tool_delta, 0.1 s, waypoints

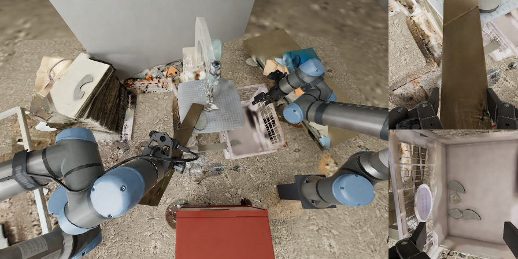R 370 760 470, -34 94 4, 93 33 19, 87. L -73 557 136, 20 88 44, 91 0 -41, 56. Camera 1143, 1 92 38, 100 -1 0

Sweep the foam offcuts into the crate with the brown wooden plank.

R500500499500500500500 L501533500506500488460
